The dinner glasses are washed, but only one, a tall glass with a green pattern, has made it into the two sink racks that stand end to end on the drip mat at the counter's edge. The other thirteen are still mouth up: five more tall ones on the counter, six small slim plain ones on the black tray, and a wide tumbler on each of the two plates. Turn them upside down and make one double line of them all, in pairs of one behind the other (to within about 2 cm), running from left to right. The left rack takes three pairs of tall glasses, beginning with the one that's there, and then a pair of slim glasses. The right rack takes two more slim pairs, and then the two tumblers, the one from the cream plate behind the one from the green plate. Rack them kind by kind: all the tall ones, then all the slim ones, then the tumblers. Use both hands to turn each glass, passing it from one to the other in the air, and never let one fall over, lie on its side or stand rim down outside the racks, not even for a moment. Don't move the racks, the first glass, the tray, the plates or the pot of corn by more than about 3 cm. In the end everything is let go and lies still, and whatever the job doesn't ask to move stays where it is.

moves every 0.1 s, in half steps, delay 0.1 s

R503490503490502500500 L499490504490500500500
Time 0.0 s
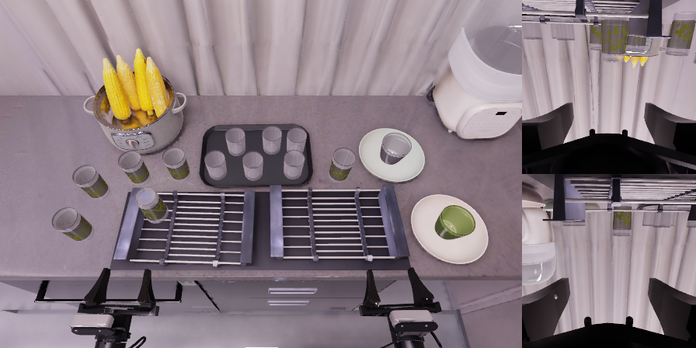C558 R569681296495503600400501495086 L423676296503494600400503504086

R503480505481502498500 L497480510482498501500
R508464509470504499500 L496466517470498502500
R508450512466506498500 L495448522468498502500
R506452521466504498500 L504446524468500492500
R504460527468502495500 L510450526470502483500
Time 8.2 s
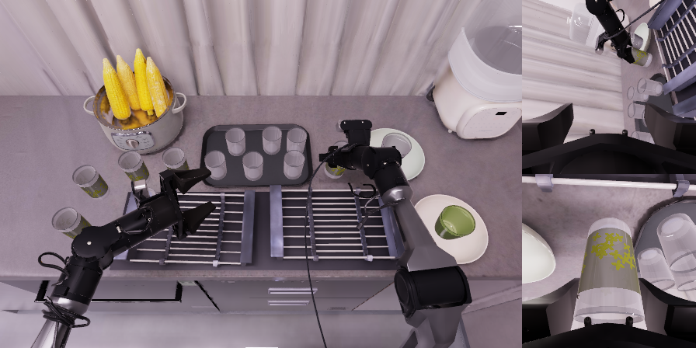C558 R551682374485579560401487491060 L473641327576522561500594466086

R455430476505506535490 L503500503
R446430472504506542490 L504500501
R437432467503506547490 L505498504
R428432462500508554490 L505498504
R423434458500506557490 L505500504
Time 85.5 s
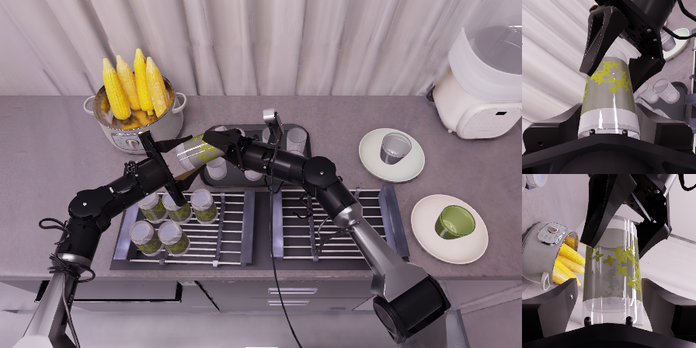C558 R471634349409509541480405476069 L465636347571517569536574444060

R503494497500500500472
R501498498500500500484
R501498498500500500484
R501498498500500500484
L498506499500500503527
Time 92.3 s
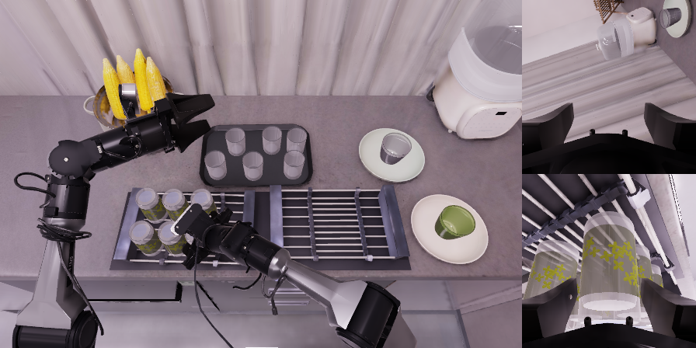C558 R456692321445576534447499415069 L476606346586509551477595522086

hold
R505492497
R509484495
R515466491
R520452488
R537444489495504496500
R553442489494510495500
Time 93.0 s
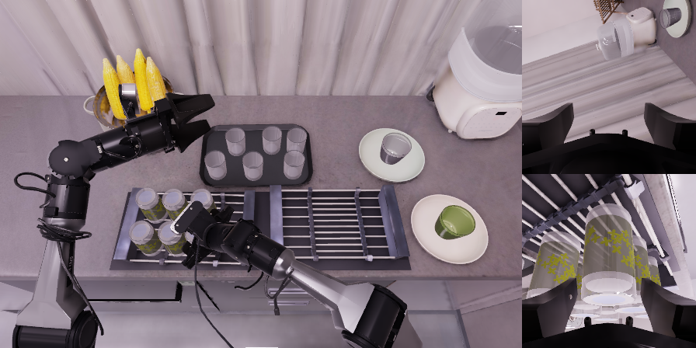C558 R458684319445576534447499415069 L476606346586509551477595522086

R569456510492516494500
R577468532492520494500
R569484538492520494500
R569498548493520492500
R567504554493522492500
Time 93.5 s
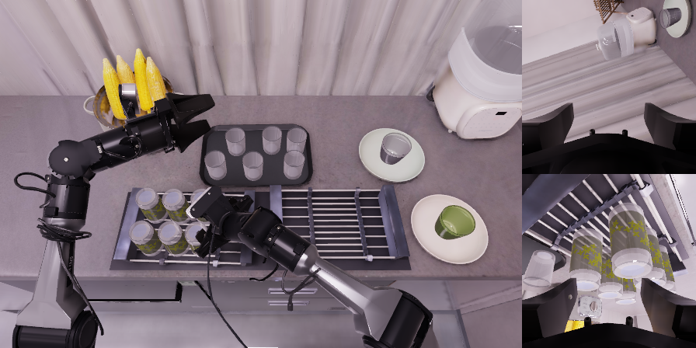C558 R471674323450578537437497422069 L476606346586509551477595522086

R572506561492524491500
R552508544493516492500
R553512546493516492516
R557518551493518492516
R567520560493522492508
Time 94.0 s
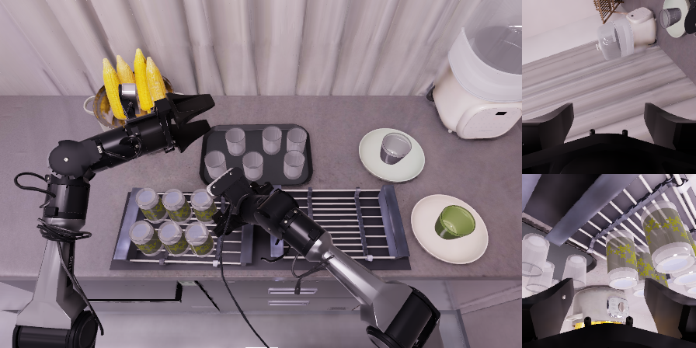C558 R481672333457580542428497431084 L476606346586509551477595522086

R553520548493518492500
R555524550492518494500
R557528554491520492500
R568534563491522492500
R552536547491518492500
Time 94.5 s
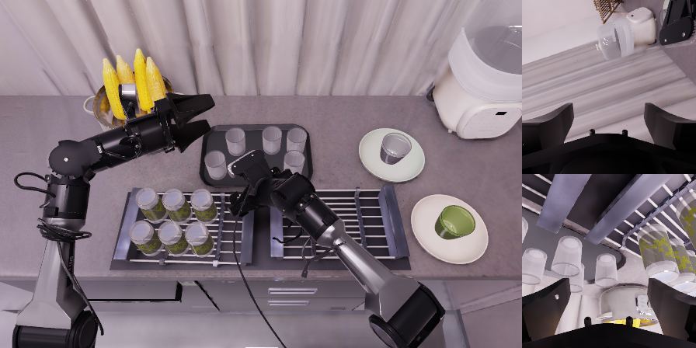C558 R493671344463580547419497441085 L476606346586509551477595522086

R553536548491518492500
R558534552491520492500
R569534561491524492500
R556534548491518492500
R557534547491518492500
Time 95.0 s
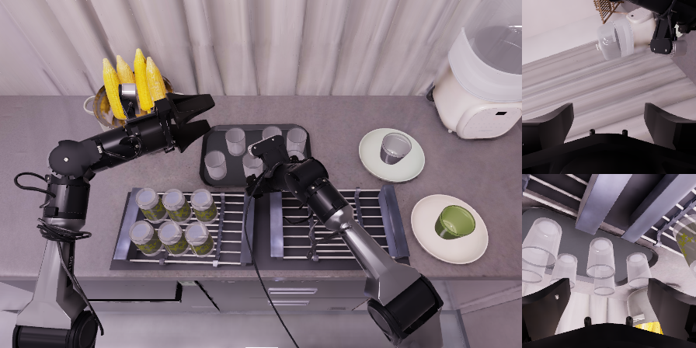C558 R503673354471581550412497453085 L476606346586509551477595522086

R562534550492520494500
R570534554492522494500
R557532544492518494500
R551532536492516494500
R544530531492514494500
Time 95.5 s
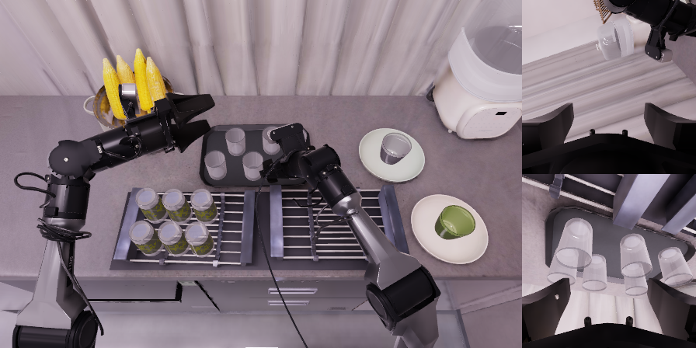C558 R513674363477582553407498464085 L476606346586509551477595522086

R544530528492512494500
R541530526492510494500
R535528521491510495500
R529528515493508497500
R526526513494508495500
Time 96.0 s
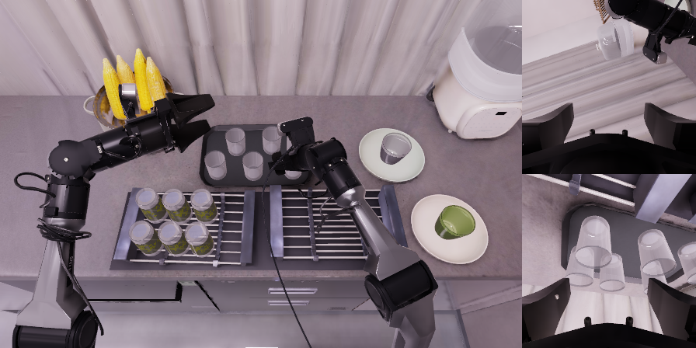C558 R519675368481582553405498470085 L476606346586509551477595522086

R526526513494506495500
R526526513494506495500
R527526514494506495500
R522524510494506495500
R516524505493504497500
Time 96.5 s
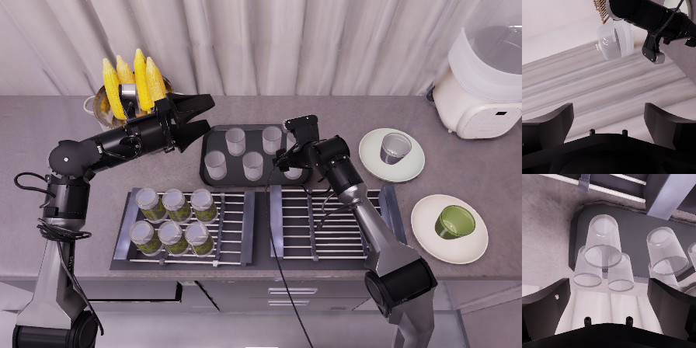C558 R522676370483582554404498473085 L476606346586509551477595522086

R513524503493502497500
R512524502493502497500
R510524500494502495500
R510522500493502497500
R508520499494502498500
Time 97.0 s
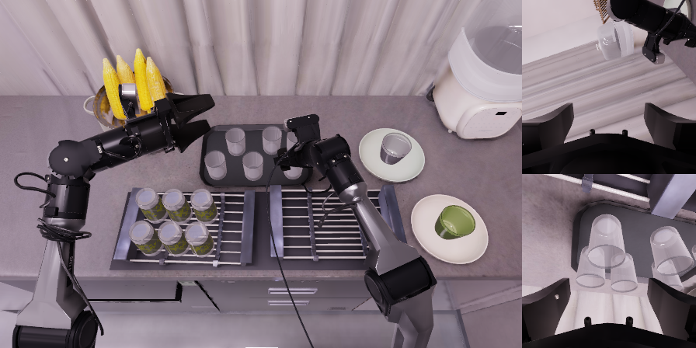C558 R522677370484583553404498473085 L476606346586509551477595522086

R508514499
R503506500
R501504498
R500504497
R500504497
R500504497
hold
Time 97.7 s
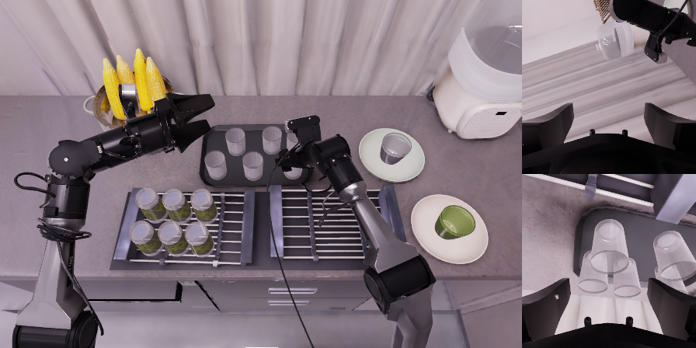C558 R523679370485584552403499474085 L476606346586509551477595522086

hold
hold
hold
R496524515
R491550526
R491546526
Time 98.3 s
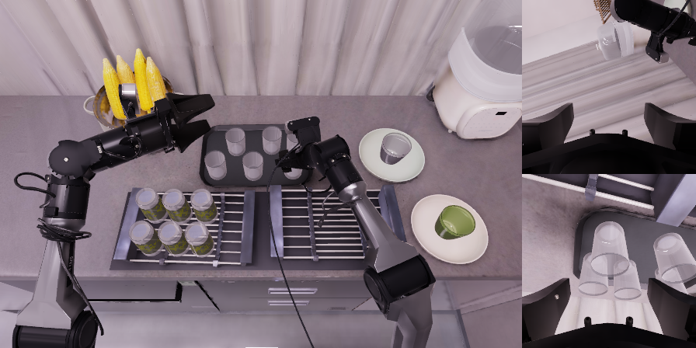C558 R523681371485584551403498474085 L476606346586509551477595522086

R492556532
R491560536503498500500
R490558538
R492558535
R496544527
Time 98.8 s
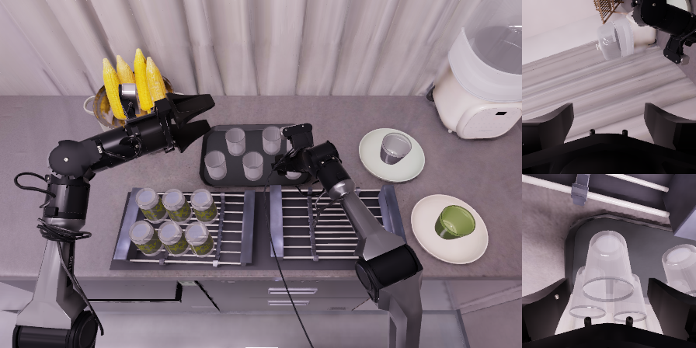C558 R521695376485585550404499474085 L476606346586509551477595522086

R497530523
R500512516 L501502498
R501500511 L501504498
R502494507504500501493 L503506500
R502492507504500501493 L504504498500502500500
